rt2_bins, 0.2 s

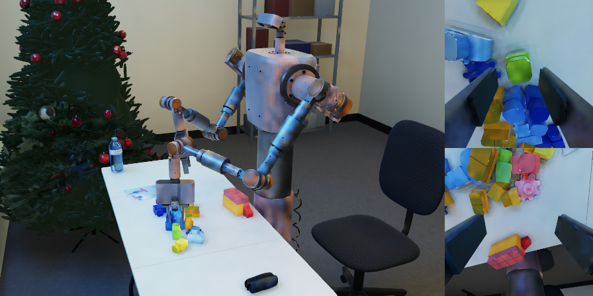R 373 -110 181, -13 5 -99, -36 -93 0, 71. L 492 149 81, 1 3 -100, 95 -33 0, 42. Camera 863 1675 945, -32 -88 -34, -94 35 0

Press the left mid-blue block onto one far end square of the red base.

0 128 128 128 128 128 128 25 121 117 140 137 123 72 129
